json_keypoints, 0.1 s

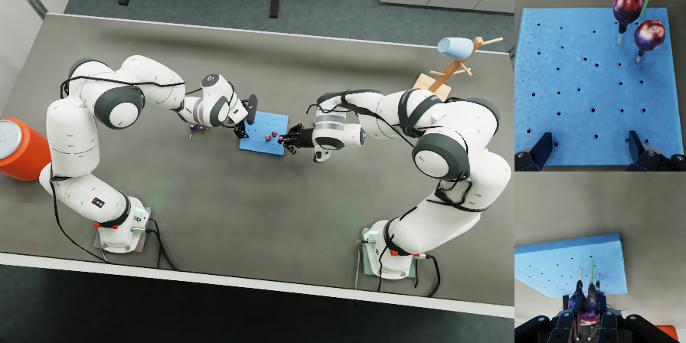R 357 -76 86, 20 73 -65, -96 26 -1, 22. L 429 73 18, -1 -37 -93, -100 5 0, 85. Camera -200 -5 1206, 34 2 -94, 9 -100 2
{"right": {"points": [332.2, -162.9, 164.5, 376.9, -81.1, 86.1, 336.1, -70.0, 85.9]}, "left": {"points": [430.9, 117.7, 129.2, 376.9, 75.6, 17.6, 481.4, 70.7, 18.0]}}

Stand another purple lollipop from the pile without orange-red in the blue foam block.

{"right": {"points": [336.1, -162.9, 151.6, 369.3, -76.9, 74.1, 350.0, -71.7, 74.2]}, "left": {"points": [432.0, 119.3, 129.3, 378.1, 77.6, 17.5, 482.5, 72.5, 18.0]}}
